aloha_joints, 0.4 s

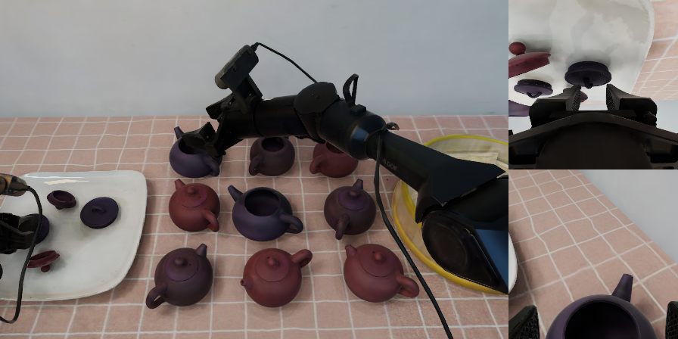R joints 28 153 -133 67 34 -81, 547 123 99, 40 80 -44, 89 -45 1, 68. L joints 30 111 -42 67 -34 -35, 395 395 42, 73 -13 -67, 19 98 1, 31. Camera 17 33 554, 69 1 -73, 0 -100 -1
[0.520, 1.931, -0.736, 1.169, -0.585, -0.618, 0.31, 0.486, 2.666, -2.313, 1.172, 0.587, -1.415, 0.68]

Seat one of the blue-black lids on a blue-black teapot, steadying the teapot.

[0.514, 1.973, -0.731, 1.113, -0.612, -0.546, 0.20, 0.486, 2.666, -2.313, 1.172, 0.587, -1.415, 0.69]
